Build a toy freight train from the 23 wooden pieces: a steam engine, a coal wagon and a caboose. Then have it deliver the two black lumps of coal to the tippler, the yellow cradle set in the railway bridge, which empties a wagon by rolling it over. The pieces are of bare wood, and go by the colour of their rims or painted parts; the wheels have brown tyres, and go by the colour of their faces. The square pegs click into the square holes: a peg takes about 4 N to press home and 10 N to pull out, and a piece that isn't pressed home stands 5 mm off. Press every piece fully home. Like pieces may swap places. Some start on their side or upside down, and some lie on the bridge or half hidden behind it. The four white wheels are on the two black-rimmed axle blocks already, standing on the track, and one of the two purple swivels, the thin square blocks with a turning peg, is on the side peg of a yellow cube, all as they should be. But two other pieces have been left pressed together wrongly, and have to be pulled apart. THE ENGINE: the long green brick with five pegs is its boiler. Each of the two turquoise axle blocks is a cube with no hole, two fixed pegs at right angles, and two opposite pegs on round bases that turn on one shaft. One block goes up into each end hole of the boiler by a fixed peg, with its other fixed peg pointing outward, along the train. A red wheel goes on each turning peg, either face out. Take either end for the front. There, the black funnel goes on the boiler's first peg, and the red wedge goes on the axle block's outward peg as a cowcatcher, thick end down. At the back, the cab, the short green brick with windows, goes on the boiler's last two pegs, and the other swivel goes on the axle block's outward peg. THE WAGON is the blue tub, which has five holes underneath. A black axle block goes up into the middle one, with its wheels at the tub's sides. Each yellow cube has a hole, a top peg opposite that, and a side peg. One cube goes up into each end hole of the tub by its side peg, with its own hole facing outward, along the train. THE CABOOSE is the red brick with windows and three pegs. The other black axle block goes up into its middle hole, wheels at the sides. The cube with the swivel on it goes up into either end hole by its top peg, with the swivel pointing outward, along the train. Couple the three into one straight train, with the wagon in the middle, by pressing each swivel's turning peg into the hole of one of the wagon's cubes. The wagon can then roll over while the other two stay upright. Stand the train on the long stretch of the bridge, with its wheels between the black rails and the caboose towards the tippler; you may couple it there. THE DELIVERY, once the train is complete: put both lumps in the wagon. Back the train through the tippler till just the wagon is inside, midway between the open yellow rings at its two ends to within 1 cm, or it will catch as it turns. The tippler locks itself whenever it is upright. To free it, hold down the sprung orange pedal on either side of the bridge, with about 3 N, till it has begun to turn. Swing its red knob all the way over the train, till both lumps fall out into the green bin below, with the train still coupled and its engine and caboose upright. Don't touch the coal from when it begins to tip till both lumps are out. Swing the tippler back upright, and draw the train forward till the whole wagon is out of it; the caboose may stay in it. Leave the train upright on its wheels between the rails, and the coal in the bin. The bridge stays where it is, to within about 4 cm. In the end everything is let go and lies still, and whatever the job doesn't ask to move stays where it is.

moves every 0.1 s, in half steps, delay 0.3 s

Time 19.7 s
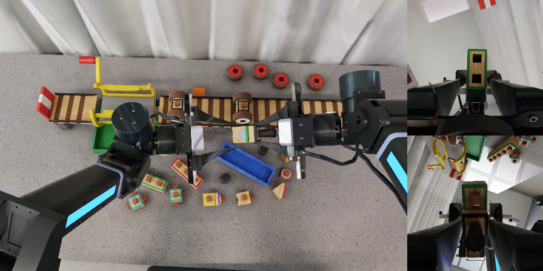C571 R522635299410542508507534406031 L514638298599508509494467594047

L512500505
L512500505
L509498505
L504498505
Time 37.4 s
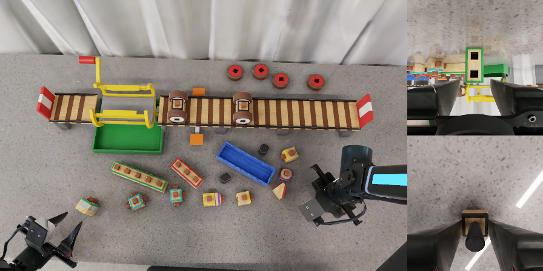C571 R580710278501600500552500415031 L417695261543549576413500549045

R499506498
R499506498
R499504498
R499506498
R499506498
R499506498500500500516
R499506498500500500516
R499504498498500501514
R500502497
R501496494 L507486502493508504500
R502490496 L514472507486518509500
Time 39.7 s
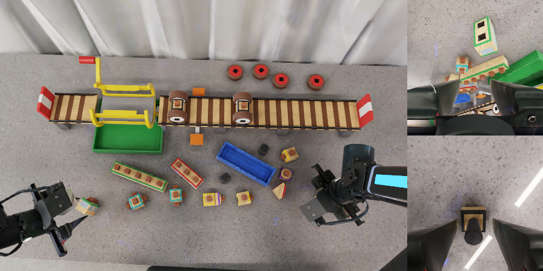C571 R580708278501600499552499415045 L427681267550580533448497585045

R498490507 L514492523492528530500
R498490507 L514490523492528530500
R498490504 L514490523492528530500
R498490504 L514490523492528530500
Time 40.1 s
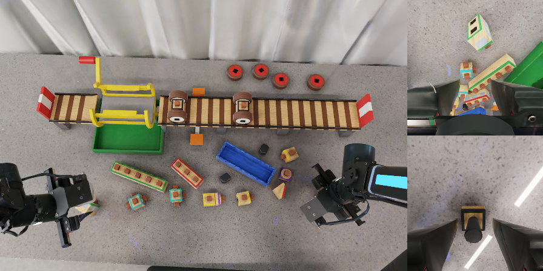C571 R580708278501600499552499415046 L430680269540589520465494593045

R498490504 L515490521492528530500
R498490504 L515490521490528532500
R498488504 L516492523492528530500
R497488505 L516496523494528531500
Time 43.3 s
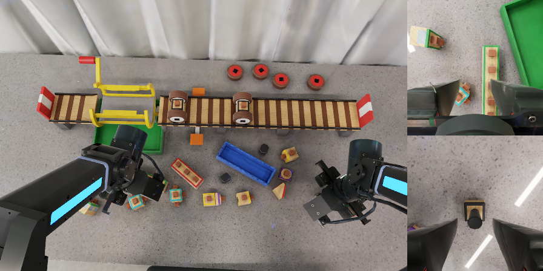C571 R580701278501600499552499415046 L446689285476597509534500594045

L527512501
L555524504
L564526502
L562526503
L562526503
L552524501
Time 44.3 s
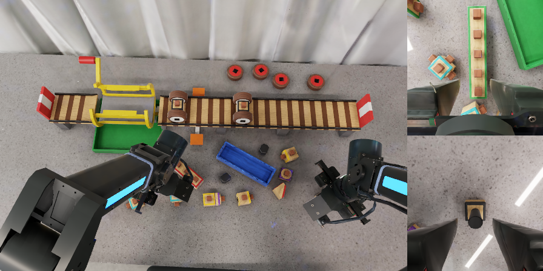C571 R580701278501600500552499415046 L463697286475597509536500593045

L503520503
L500518503
L497518503
L496516501
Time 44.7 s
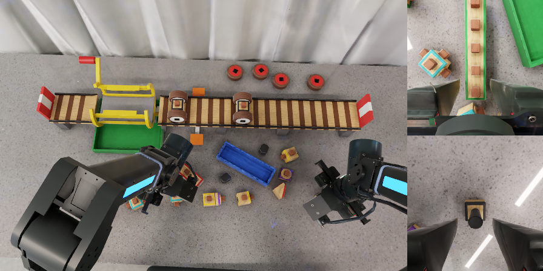C571 R580701278501600500552499415046 L465702286475596509535500594045

L494516502
L493516501
L494514499
L496508498
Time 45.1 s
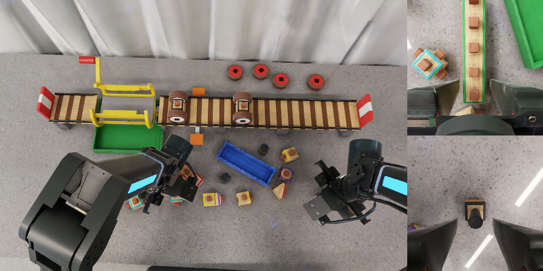C571 R580701278501600500552499415046 L465705287475597509535500594045

L496504495
L496502495500500500460
L496502495500500500460
L497500497500500500467
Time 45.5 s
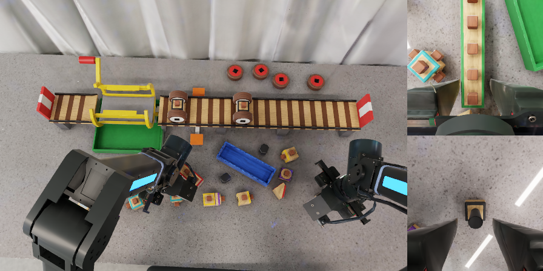C571 R580701278501600500552499415046 L464707288476597510535499594045

L499500498500500500469
L499500498500500500469
L499500498500500500469
hold
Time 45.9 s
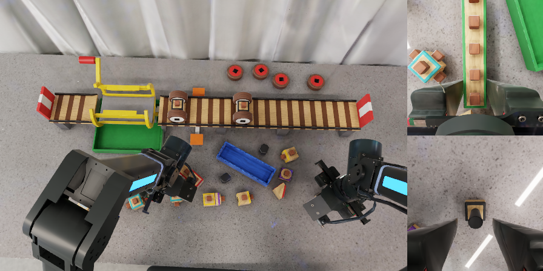C571 R580701278501600500552499415046 L464707287476597510535499594031

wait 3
R479486484 L500484500
R459472466500502500500 L500466500
R457470463 L503462503
R453470469494510502500 L508454506506500495490
R446466472491516502500 L510446509509500490490
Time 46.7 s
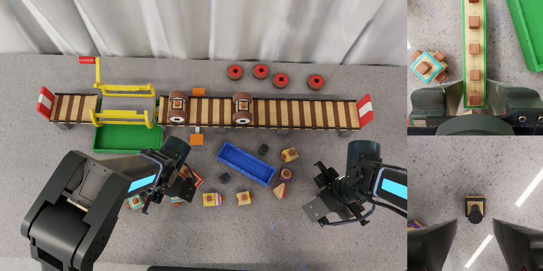C571 R578699277501600500553500415046 L464706287476597509535500594031

R441464489484526506500 L516438513516498484490
R444466505480534507500 L517442514517498480490
R447470521478538508500 L520446517521498478490
R447472518474540509500 L524446522524496475490
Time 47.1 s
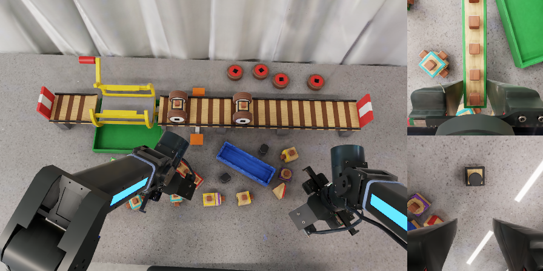C571 R568693272500600497549498413046 L465697288480597513534494594031

R447472521472542507500 L525446524524496475490
R447472521472542507500 L525448524524496475490
R447470521472542507500 L523450525524496475490
R448470522471542509500 L525450524524498475490
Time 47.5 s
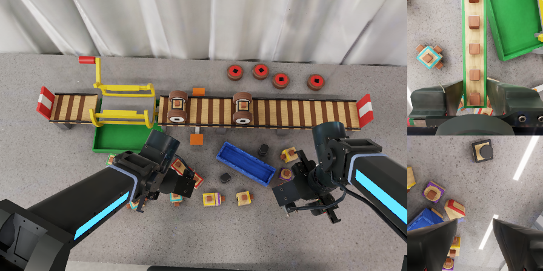C571 R559687277494599487532490406046 L466688289490597522532482593031

R445470522471540509500 L525448524522498476490
R445470522471540509500 L525448524522496476490
R444470523471540509500 L523450525522496476490
R445470525472540507500 L522450523521496478490
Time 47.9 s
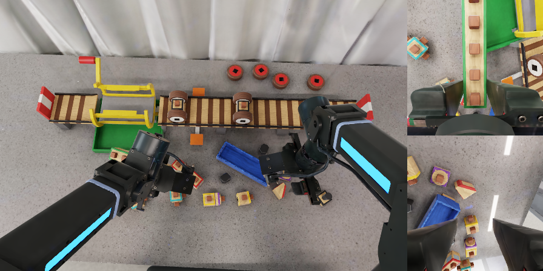C571 R549681284484595474507474404046 L470679292504593536527464590031

R445470525472540507500 L523450525522498479490
R445470525471540509500 L523450525523498478490
R446470526471540509500 L522450523522498476490
R446470526471540509500 L522448523522496476490
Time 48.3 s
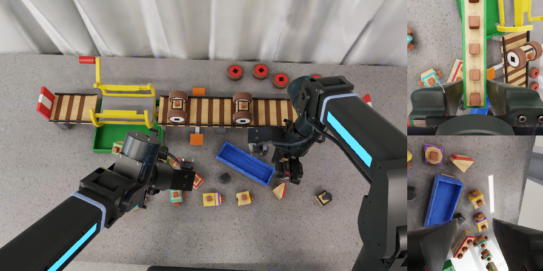C571 R539675291472589465486460409046 L472671294514588546520452586031

R445470528471540509500 L523448525522496476490
R445470528470540507500 L523450525522496476490
R446470529471540506500 L523452525522498476490
R446470529472540507500 L523454525522498476490
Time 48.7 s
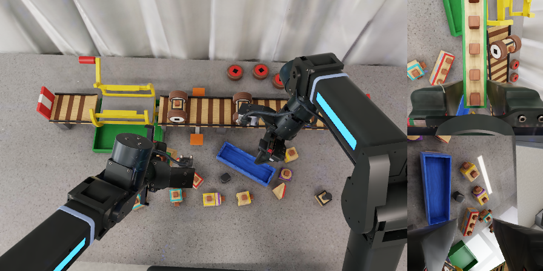C571 R529669297458582460468446423046 L475665296523580555513442580031

R446470532472540507500 L523454525525498477490
R446472532471540509500 L523454525525498477490
R444472533471538509500 L523452525524498475490
R446472535471538509500 L525452526525498474490
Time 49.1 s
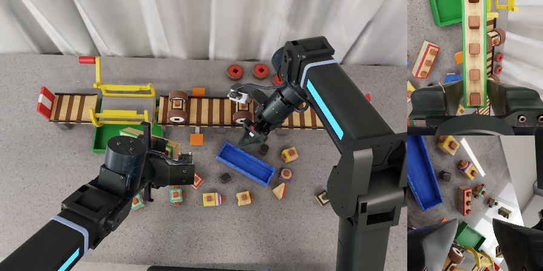C571 R519663303445573460454433442046 L477660298530572563505433574031

R446474535472540507500 L525450526527498473490
R446474535472540507500 L525448526527496473490
R445474540475540508500 L526446525527496473490
R446474542474538509500 L525446524528498471490
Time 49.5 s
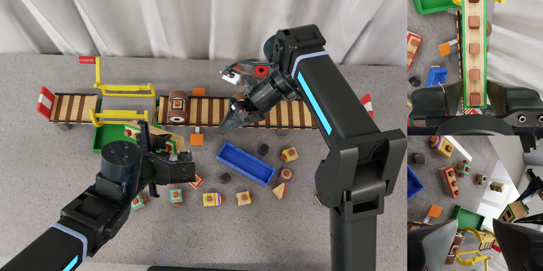C571 R509657310432564464446423465046 L480655301537560571496425566031

R448476543475538508500 L525446524530498470490
R448476543476538509500 L526442525530498470490
R448476543478536508500 L528438524531498469490
R452470540481534508500 L526438522530498470490
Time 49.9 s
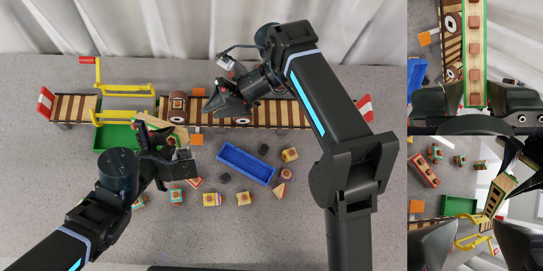C571 R500651316422556472444418492046 L483651304543546578484419556031

R469478528488524507500 L518450516523498478490
R474486525491518505500 L516450516523498478490
R474490525493516504500 L514454514522498479490
R473490520495514504500 L513454513522498479490
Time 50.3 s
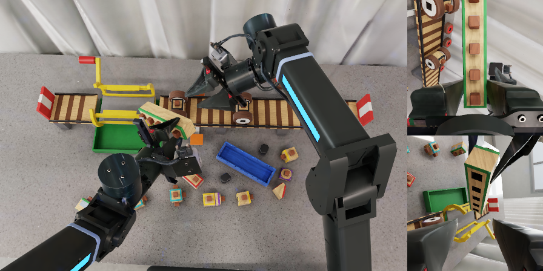C571 R492648321416550481447416514046 L486646307547530583473416546031

R482492515500508503500 L510460509517498483490
R486496514501506502500 L509464508514498486490
R486500512 L508466506513498487490
R482504510503504503500 L506466508514498486490
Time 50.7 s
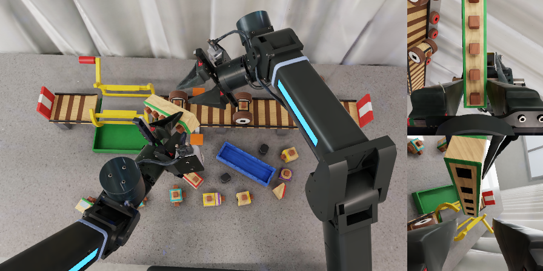C571 R487646324413547486451417526046 L489642309549517586464415538031

R481506508 L506466508514498486490
R482504510 L508466506514498486490
R485500510504504502500 L508466506514498488490
R491502510 L504470505512498490490
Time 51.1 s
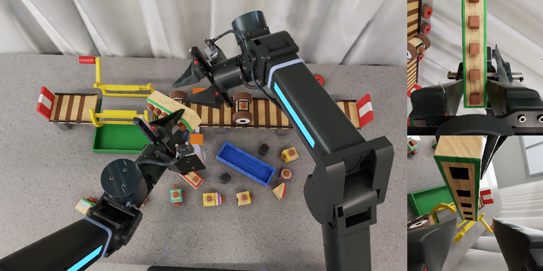C571 R484646324412546488452417528046 L490640309549512586460415535031

R496500511 L503474503509498492490
R499498511 L503474503508498494490
R499500508 L503478503508498494490
R499500508 L503478503506498495490
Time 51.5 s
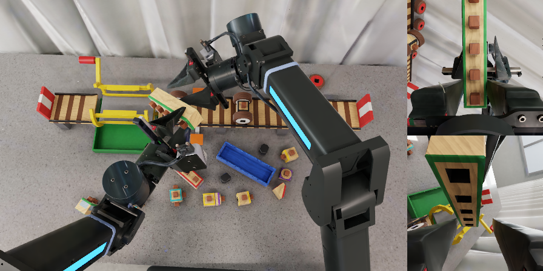C571 R482646324411545488454417530046 L490638310549507587457415531031

R500500510 L503480503506500495490
R499500508 L501488502
R499500506 L501492502
R500502503
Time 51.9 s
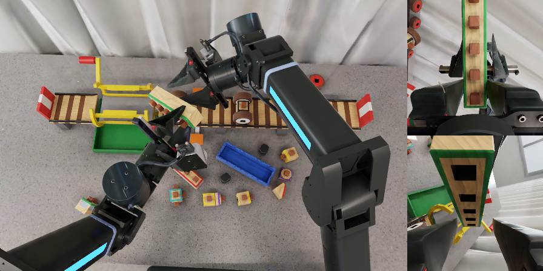C571 R482646325411545489454416529046 L491637310548504587455415529031

hold
hold
hold
R487512497499500498500
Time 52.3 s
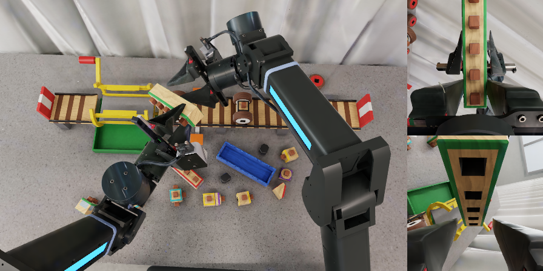C571 R482646326411545490454416528046 L491635310548502587454415528031

R478518495496500498500
R476518494
R478520495
R483518498
R484516500
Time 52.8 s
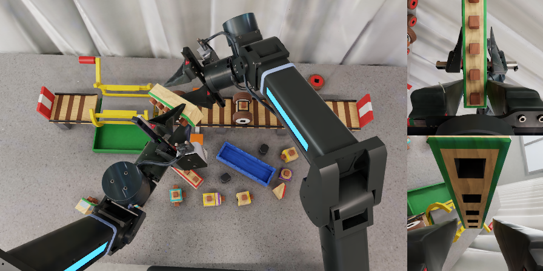C571 R479647325412546490453416528046 L491636311548503587454415528031

R485514497
R487512497
R487512497
R486514499
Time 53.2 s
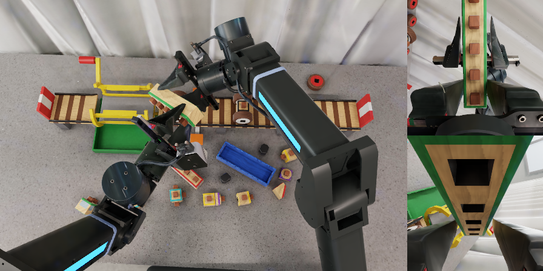C571 R477649325412546490453416528046 L491636311548503587454415528031

R489514499
R494512499
R497508500
R498506501499500498460
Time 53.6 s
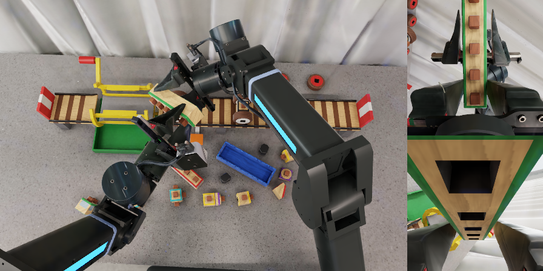C571 R474650324412546490453416528046 L491636311548503587454415528031

R500506500499500498460
R499504498499500498468
R499504498500500500469
R499504498500500500469
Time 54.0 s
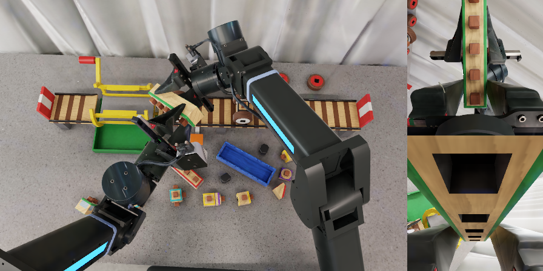C571 R474651324412546490453416529032 L491636311548503587454415528031

R500502500500500500469
hold
hold
hold
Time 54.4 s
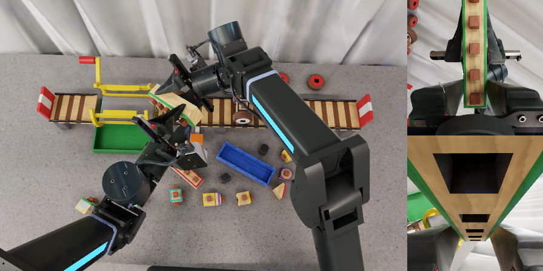C571 R474651324412546490453417529031 L491636311548503587454416528031

hold
L500498500500500500516
L500498500500500500516
L500498500500500500514
R499496498 L499508498
R500496500 L499510498
R500496500 L500510500
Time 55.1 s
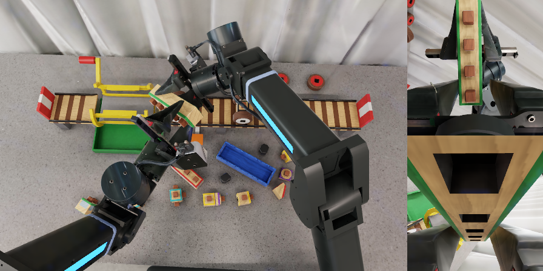C571 R474652324412547490452417529031 L491634311548501587454415527044

R500496500 L500508500
R500496500 L499508498
R500496500 L500506500
L489504481
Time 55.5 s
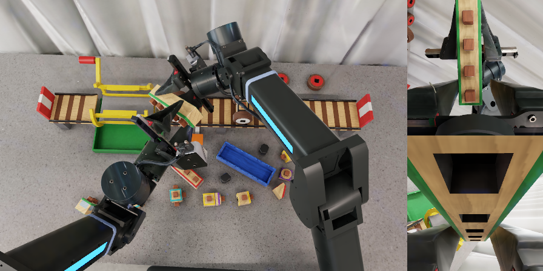C571 R474652324412547490452417529031 L491635311548502587454415527046

L479502463
L473502458496498501500
L474504459491498502500
R498490504511496501490 L474520469484496506500
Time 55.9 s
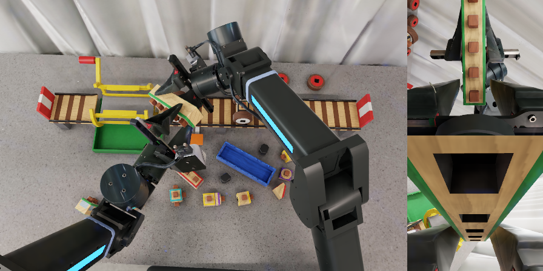C571 R474652324412546490453417529031 L490636310548503587454416528046

R496480508524494504490 L477530475478496505500
R496474511532492504490 L477536482474496506500
R496470514538490505490 L480536485474494506500
R494462518544490505490 L481536487472494507500
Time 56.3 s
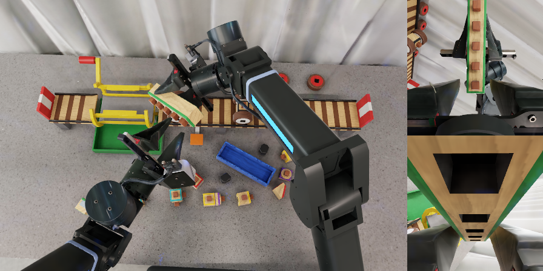C571 R473651325412546490453415525031 L485637301547509588456416532046

R493460519546490506490 L483534488475494508500
R494458521549490506490 L482530491477496506500
R494458518549490506490 L482528491478496505500
R494462518551490505490 L487524490478496505481
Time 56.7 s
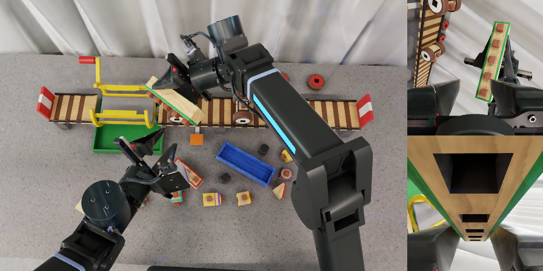C571 R472646327410544494456410504031 L481643298543526587459420544046

R494464518549492503490 L490522491480496504481
R496476514548492502490 L488520492481496505489
R498482510550494500490 L485520492481496505500
R498488507551494499490 L486518493483496504500
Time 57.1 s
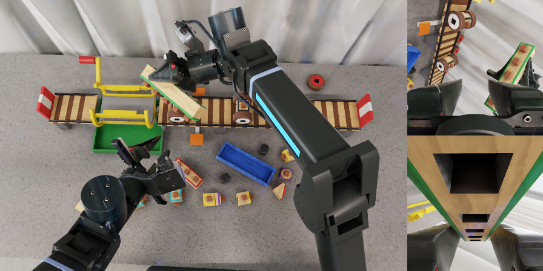C571 R471641330409541498460411480031 L478648297539538584461424553039

R496488508552496501490 L488518492483496504500
R496488508552496501490 L489516493483496504500
R498488510551496499490 L489514493484496503500
R499486508536498499490 L493508495490498500500
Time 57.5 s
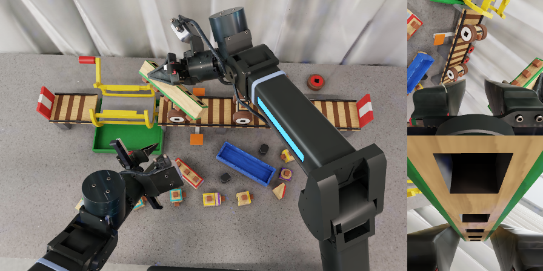C571 R471639332408540505462419454031 L475653295535550579462430561028

R499486508531498500490 L495508497491498502500
R498488507531498500490 L496506498493498501500
R498490507534498500490 L494506499491498502500
R499488506536498499490 L493506498490498500500
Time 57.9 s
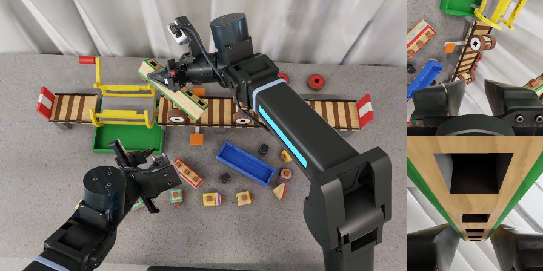C571 R471638333408537512465435432031 L472656293532559574463436567028

R499486506536498499490 L495506497490498500500
R498486507537498501490 L496508495490498500500
R498488507524500501490 L499502498494500499500
R498488504513502500490
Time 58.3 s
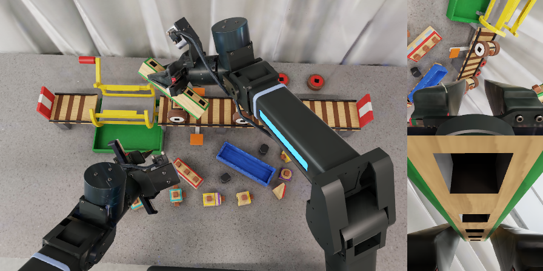C571 R471638333408535515467446422031 L471658292529564571464439570028

R500490503507504499490 L504494502
R500490503506504501490 L505494503
R498490504 L507494502
R498490504 L504494502
